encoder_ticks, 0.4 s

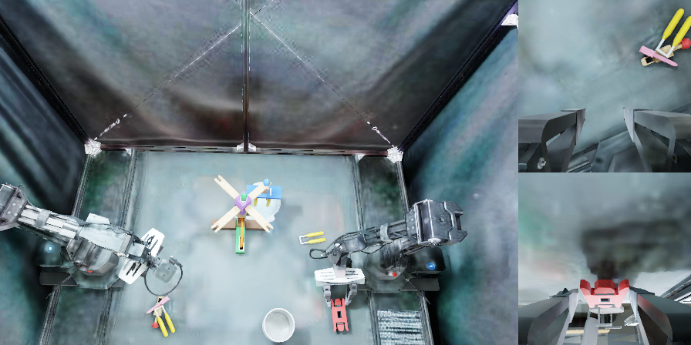R joints -4 -6 68 55 51 40, -135 -312 33, -67 -4 -74, 4 -100 2, 43. L joints -14 -29 40 3 74 14, -38 263 171, 1 -9 -100, -87 49 -5, 38. Camera -253 -18 1228, 43 -3 -90, 1 -100 3
1998,1977,2817,2676,2629,2506,43,1894,1719,2499,2081,2887,2204,38

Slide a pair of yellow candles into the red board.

1991,1874,2769,2627,2692,2655,0,1756,1836,2482,2096,2843,2154,47
